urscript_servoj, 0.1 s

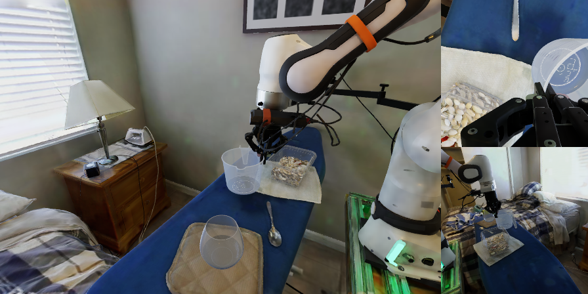R joints -8 -29 10 -161 6 136 65, 369 6 125, 6 -2 -100, 92 38 5, 6. Camera 212 596 438, 42 -81 -41, -89 -46 0
servoj([-0.1438, -0.4983, 0.1782, -2.8015, 0.1056, 2.3769, 1.1399])
rq_move(238)

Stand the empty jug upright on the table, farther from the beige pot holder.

servoj([-0.1626, -0.5781, 0.1257, -2.7526, 0.0913, 2.2578, 1.0757])
rq_move(255)
